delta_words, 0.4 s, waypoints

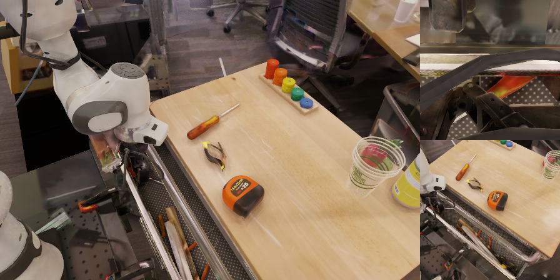R -212 706 503, -12 99 -9, -51 2 86, 73. Camera 595, 0 74 67, 100 0 0

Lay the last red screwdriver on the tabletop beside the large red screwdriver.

R left 1 up 4 tipnear 2 cw 1 tipleft 1 close 46
